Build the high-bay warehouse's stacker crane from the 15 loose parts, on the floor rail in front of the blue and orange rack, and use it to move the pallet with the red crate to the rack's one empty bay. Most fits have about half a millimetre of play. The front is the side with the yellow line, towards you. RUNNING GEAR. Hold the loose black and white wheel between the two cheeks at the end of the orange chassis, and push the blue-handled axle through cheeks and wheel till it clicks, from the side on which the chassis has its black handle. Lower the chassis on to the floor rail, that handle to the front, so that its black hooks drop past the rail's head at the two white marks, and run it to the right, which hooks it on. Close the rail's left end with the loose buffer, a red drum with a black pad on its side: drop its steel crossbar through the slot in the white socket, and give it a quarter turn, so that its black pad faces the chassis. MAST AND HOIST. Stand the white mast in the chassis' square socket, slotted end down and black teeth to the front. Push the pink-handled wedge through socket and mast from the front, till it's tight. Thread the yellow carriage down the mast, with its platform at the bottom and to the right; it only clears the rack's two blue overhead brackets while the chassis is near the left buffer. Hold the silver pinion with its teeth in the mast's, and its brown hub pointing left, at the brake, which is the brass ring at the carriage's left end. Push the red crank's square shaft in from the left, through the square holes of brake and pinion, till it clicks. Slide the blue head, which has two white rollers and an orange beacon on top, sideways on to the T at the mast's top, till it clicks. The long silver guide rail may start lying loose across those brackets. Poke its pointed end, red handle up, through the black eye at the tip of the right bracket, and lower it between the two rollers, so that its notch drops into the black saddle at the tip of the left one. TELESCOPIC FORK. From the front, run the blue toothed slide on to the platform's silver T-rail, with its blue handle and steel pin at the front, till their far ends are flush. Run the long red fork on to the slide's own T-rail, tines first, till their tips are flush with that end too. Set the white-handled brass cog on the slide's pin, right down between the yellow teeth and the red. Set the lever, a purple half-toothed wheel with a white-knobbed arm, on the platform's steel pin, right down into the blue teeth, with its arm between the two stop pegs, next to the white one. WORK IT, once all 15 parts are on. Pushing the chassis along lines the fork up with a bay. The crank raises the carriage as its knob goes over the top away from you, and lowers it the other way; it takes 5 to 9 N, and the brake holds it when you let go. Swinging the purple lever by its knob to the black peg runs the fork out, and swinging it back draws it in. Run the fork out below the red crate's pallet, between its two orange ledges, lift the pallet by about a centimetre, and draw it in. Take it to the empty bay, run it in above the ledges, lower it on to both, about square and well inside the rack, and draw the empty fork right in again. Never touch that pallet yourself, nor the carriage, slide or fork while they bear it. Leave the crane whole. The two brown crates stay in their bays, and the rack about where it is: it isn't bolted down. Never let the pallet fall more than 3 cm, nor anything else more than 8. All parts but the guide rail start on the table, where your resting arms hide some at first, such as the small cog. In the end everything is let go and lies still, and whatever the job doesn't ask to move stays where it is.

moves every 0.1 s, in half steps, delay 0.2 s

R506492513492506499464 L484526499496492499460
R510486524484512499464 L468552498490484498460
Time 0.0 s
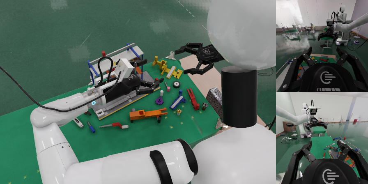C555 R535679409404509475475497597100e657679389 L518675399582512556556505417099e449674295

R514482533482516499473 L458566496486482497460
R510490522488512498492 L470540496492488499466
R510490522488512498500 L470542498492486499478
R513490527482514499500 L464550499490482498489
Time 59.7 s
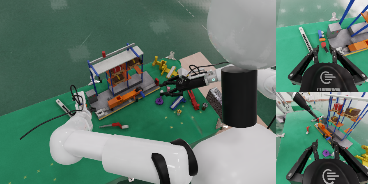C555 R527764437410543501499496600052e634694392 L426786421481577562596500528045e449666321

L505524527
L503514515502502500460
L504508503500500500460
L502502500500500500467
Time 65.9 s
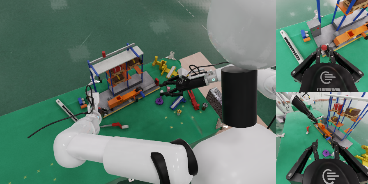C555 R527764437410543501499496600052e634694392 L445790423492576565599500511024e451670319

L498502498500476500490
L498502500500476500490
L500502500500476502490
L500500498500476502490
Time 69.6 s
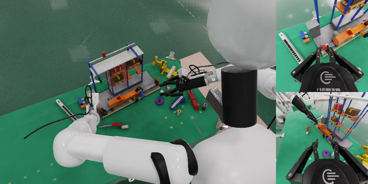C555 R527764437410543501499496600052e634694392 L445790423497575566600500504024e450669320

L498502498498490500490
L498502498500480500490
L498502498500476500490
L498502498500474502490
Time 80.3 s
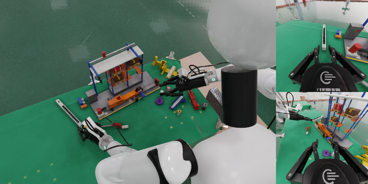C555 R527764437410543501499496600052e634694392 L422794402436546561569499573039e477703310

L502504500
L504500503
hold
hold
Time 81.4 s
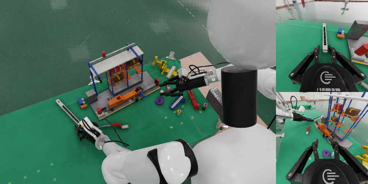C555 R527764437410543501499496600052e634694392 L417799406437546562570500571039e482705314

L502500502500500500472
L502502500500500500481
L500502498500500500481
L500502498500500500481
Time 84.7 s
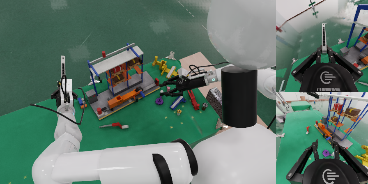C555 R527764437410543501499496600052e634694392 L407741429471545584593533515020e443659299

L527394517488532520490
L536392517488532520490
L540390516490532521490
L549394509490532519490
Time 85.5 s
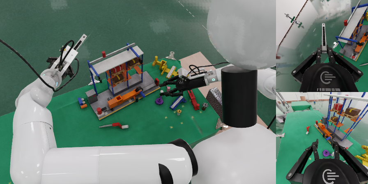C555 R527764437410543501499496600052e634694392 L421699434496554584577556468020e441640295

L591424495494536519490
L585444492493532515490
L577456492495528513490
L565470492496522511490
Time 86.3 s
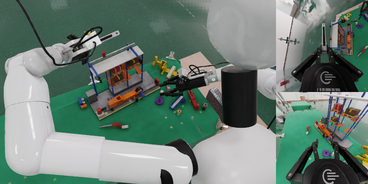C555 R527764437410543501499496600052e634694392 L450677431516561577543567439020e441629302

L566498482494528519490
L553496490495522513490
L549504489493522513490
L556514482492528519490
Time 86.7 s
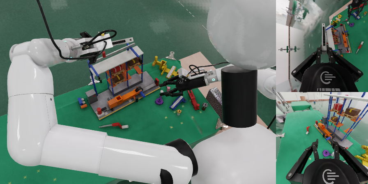C555 R527764437410543501499496600052e634694392 L461676428522566572525568431020e442626306

L565524480492532523490
L557532480490530522490
L544542482489530524490
L540548483489530526490
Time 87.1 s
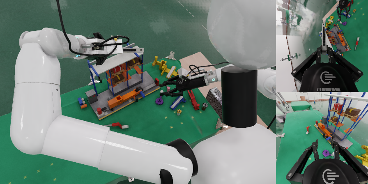C555 R527764437410543501499496600052e634694392 L471679425525572565502566425020e444623312

L529556485487528528490
L525560488487526528490
L513564494487526528490
L507566495488526530490
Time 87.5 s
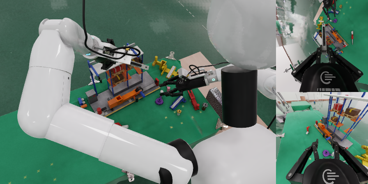C555 R527764437410543501499496600052e634694392 L477688422522581554476558422020e447621320

L498568500488522530490
L495568503488524530490
L490566510490524533490
L487564516490522533490e533492553
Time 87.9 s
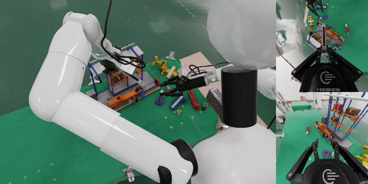C555 R527764437410543501499496600052e634694392 L477701422512589544452544424020e451619330

L486560522492522533490e537492554
L485554528494522533490
L486548532496524534490
L491546535496524534490
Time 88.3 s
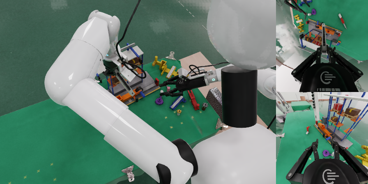C555 R527764437410543501499496600052e634694392 L473713426497593538433526431020e457619340

L497538540498522532490
L501530537499520526490
L502522531500516520490
L501514516500508512490
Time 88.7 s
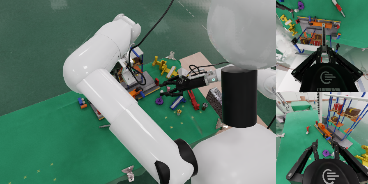C555 R527764437410543501499496600052e634694392 L471721433482591538419509441020e465621350

L503516507499504506490
L502520502
L502522500
L500518502500502502490
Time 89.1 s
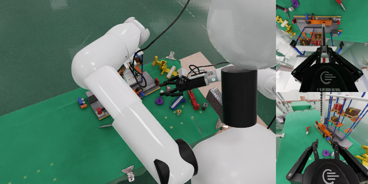C555 R527764437410543501499496600052e634694392 L471725437478589539416503446020e469623354

L500516502
L502516500
L504516501500502502490
L502512500e501520506
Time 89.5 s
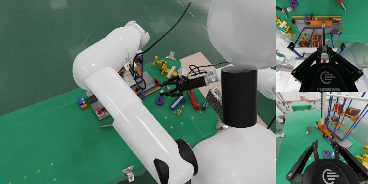C555 R527764437410543501499496600052e634694392 L471728437477589539416502446020e469625355

L502508498e501516504
L500504498
hold
hold
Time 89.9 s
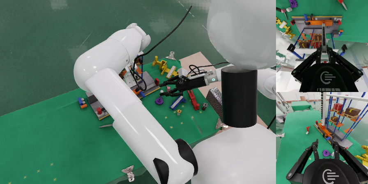C555 R527764437410543501499496600052e634694392 L472730438477589539415502447020e469627355

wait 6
L500504500
L500510502498498502490
L500510502
L502508500
L500506500
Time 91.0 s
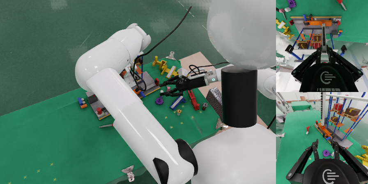C555 R527764437410543501499496600052e634694392 L471731438476589538416500446020e470628356

L502506500
L502510502
L502514500
L500514500
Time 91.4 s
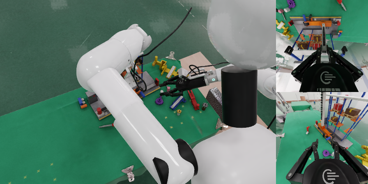C555 R527764437410543501499496600052e634694392 L471732438476589538416500446020e470629357

L500514498e494520499
L500516498e494522499
L500514500
L500512500
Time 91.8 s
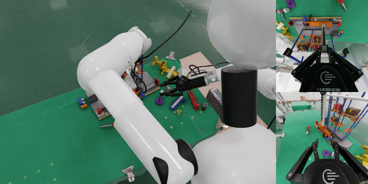C555 R527764437410543501499496600052e634694392 L471735438476589538415500447020e470631357

L500514500
L500514500
L500514500
L500514500
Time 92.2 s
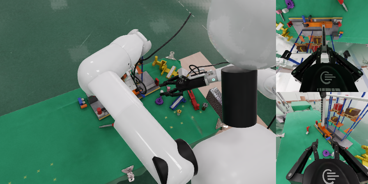C555 R527764437410543501499496600052e634694392 L471738438476589538415500447020e470634357

L500512500
L500510500
L500510500
L500508500
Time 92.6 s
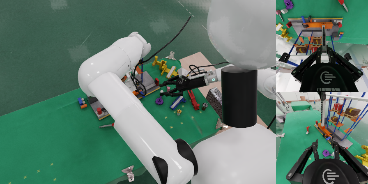C555 R527764437410543501499496600052e634694392 L471740438476589538415500447020e470635357

hold
L500500500
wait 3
R515520515498512500486 L500500500500500500514
R533540533496526497486 L500500500500500500514
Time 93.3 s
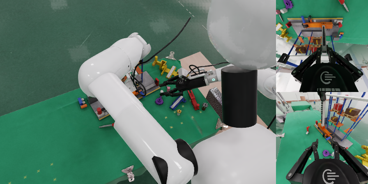C555 R527764437410543501499496600052e634694391 L471741438476589538416500447020e470636357

R532538522496522497490 L500500500500500500512
R533538520496522497500
R535540533496528497500
R530536522499522496500
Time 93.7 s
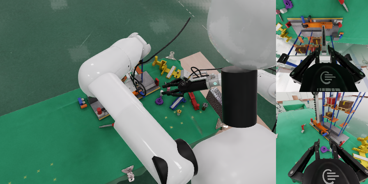C555 R531770442411544513513497599039e639697385 L471741438476589538416500446032e470636357

R531536520498522498500 L505486495
R537540531498528498500 L508474489
R531536520496522497500 L506478491
R522532514498518500500 L505468485
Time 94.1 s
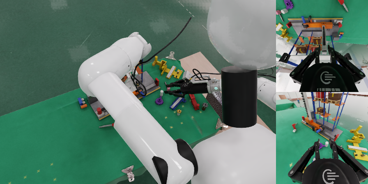C555 R538777449416546527530498595039e643701377 L472739437476589538415500447032e470634357

R522528524500520500500 L510458478
R527536521498522500500 L510452481
R516522511498514500500 L505472487
R510516510498512502500 L499490494
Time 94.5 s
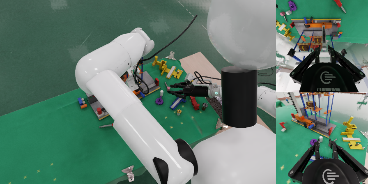C555 R543784453421547539543498590039e643704371 L474732434476589538415500447032e469630356

R512514512500512502500 L499500496
R512518510498512500500
R511516506498510500500
R507510507500506500500
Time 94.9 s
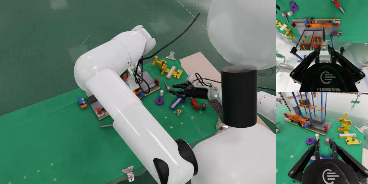C555 R546787456425547546551499586039e642707367 L474730434476589538415500447032e469628355

R507512505500506500500
R509510508500508500500
R507510505498508500500
R504508503
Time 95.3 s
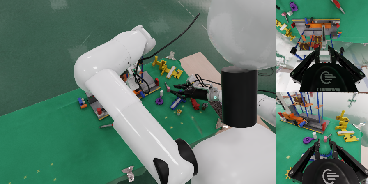C555 R548789458427548549555498583039e641708365 L474730433476589538415500447032e469628355

hold
hold
hold
hold
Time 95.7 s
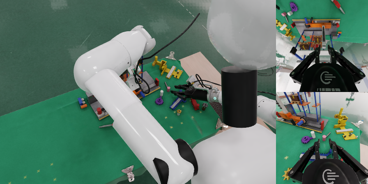C555 R549791458429549551558499582039e640709364 L474730433476589538415500447032e469628355

R483510513
R469520525
R463514526
R468508520
R484506509500498502461
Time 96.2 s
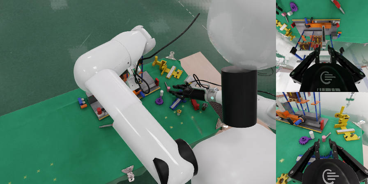C555 R546794461429549551558499582039e635709367 L474730433476589538415500447032e469628355

R493500503500500502461
R497496504500500502473
R498498502500500500484
R500498502500500500483
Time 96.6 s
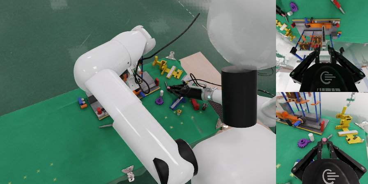C555 R543795463428548550557499582017e630710370 L474730433476589538415500447032e469628355

R500498500500500500483
R502494498
R502482498
R502462500
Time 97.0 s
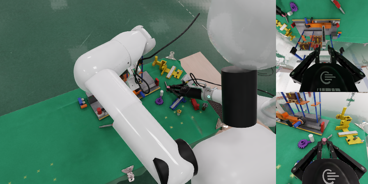C555 R543794463428548550557499582017e631709370 L474730433476589538415500447032e469628355

R504450499
R506468501
R506492499
R504504499
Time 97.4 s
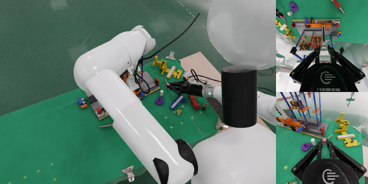C555 R543786463428548550557500582017e638708369 L474730433476589538415500447032e469628355

hold
hold
hold
R479460484502498502490
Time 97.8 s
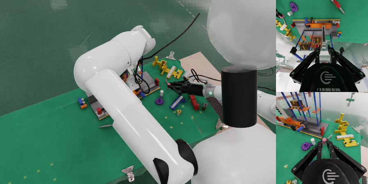C555 R543786463428548550557499582017e640706369 L474730433476589538415500447032e469628355

R458422466506494503490
R439418448508488501490
R440440442506488499490
R441464448506488499490
R443482459504488501490
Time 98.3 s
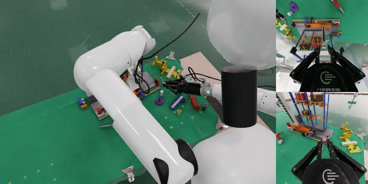C555 R533774455425546548553500585017e647702371 L474730433476589538415500447032e469628355

R447498459502490500490
R458496472500492502490
R457496470500492502490
R451498466500492502490
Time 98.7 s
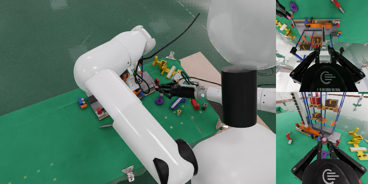C555 R522771445421545542546498589017e647699376 L474730433476589538415500447032e469628355

R438496450500488502490
R455494467500492502490
R457494471502492502490
R450498464500492500490
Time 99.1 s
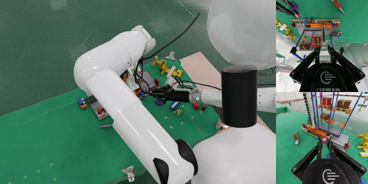C555 R513771438418544537541498591017e643700379 L474730433476589538415500447032e469628355

R438498450500488500490e467498524
R457492471502492502490e477500514
R460500474500494502490
R452510463503490496490
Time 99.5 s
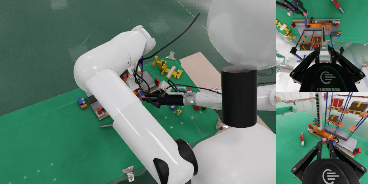C555 R504770430416544532535499594017e638700382 L474730433476589538415500447032e469628355

R438506452500490498490
R458498474
R465518479498496498490
R467534480
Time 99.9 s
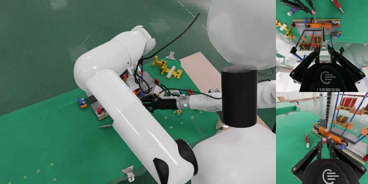C555 R495772422415545527530498595017e631700386 L474730433476589538415500447032e469628355

R463534471499496496490e463522483
R469528470498496498490
R477520481494500501490
R483518495498498498490e478504498
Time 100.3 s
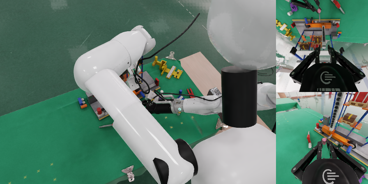C555 R489777418415547525527497596017e625702385 L474730433476589538415500447032e469628355

R482512501e477500506
R480506507
R483506505
R486508501
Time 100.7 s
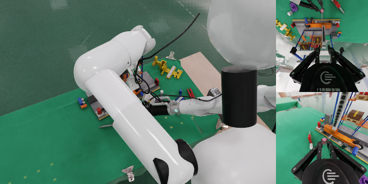C555 R486781418416548524526498596017e621704383 L474730433476589538415500447032e469628355

R487508502498500500490
R487508504e483498503
R489504504
R494500501
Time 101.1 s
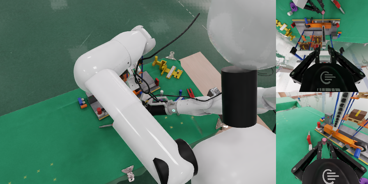C555 R483782418416548524527500596017e618705382 L474730433476589538415500447032e469628355

R496498499
hold
hold
hold
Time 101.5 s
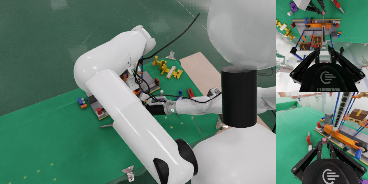C555 R482783419416549523526499597017e616705382 L474730433476589538415500447032e469628355

R497500506
R494500511
R496502509500498500490
R495502503
R497502504
